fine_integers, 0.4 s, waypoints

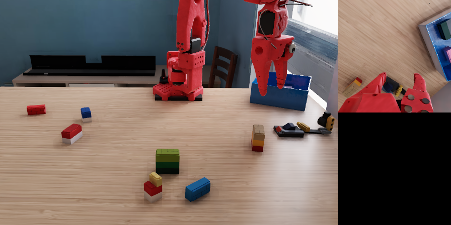R 117 157 65, 1 1 -100, -61 79 1, 41. Camera 652 -14 245, -92 -1 -40, -1 100 0
11677,15712,6491,-10092,29660,146,4127

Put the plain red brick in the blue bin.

16364,7213,6725,-3292,30889,240,4198
